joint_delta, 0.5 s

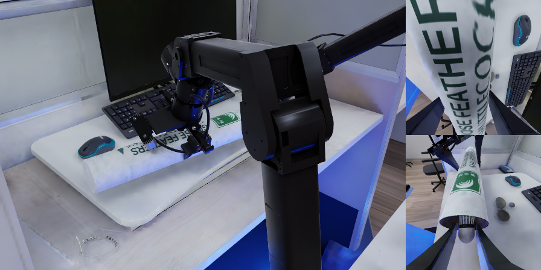R joints 19 103 70 -12 -52 -40, 375 -28 91, 13 88 -45, 99 -15 -1, 33. L joints -20 100 93 -57 -5 -100, 404 163 109, 38 -8 -92, 91 -15 39, 67. Camera -117 614 516, 62 -62 -49, -71 -70 0

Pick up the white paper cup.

R411378430436513506554 L486505503489495479460
